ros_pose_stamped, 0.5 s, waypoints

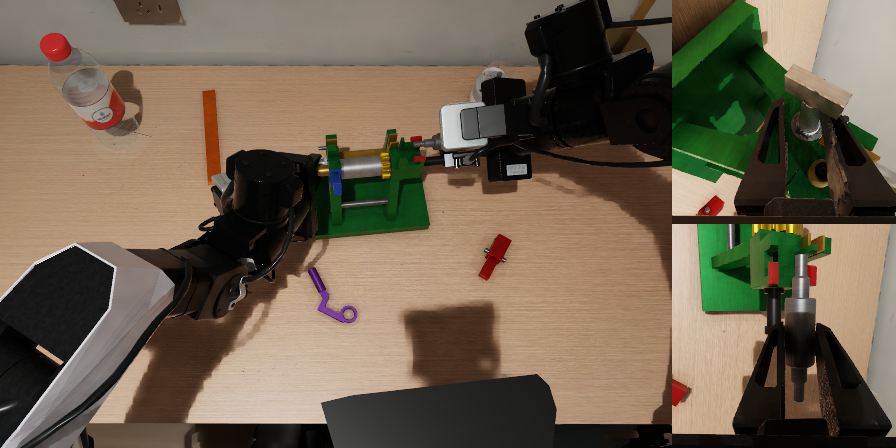R 391 -119 169, 36 50 -79, 91 -1 41, 18. L 417 47 88, 75 -42 -51, 56 -2 83, 22. Camera 100 56 683, 37 -4 -93, -12 -99 0
right_pose: {position: {x: 0.3913, y: -0.1188, z: 0.1685}, orientation: {x: -0.633, y: -0.702, z: -0.325, w: 0.036}}
right_gripper: {position: 0.0179}
left_pose: {position: {x: 0.4172, y: 0.0469, z: 0.0880}, orientation: {x: 0.689, y: 0.531, z: 0.192, w: 0.455}}
left_gripper: {position: 0.0218}

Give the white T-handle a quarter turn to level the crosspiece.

right_pose: {position: {x: 0.3913, y: -0.1188, z: 0.1684}, orientation: {x: -0.633, y: -0.702, z: -0.324, w: 0.036}}
right_gripper: {position: 0.0000}
left_pose: {position: {x: 0.4178, y: 0.0509, z: 0.0922}, orientation: {x: 0.677, y: 0.508, z: 0.207, w: 0.490}}
left_gripper: {position: 0.0229}
